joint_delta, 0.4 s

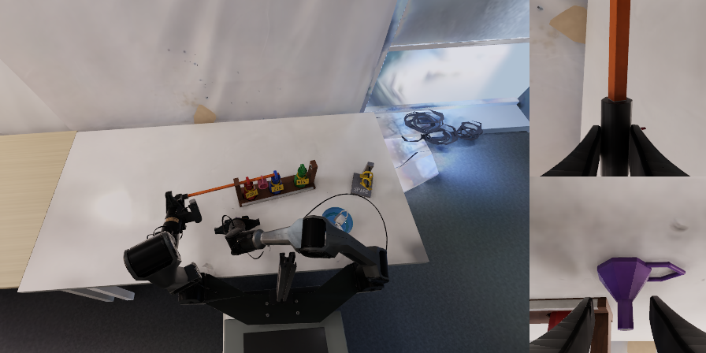R joints 80 131 -91 -51 52 -78, 224 144 41, 63 8 -77, -14 99 -2, 41. L joints 23 81 -7 31 -46 72, 291 347 124, 90 4 -44, -43 -9 -90, 20. Camera -183 39 1031, 52 -1 -86, -6 -100 -3

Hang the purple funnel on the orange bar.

R497503492498495501488 L500500500500500500480
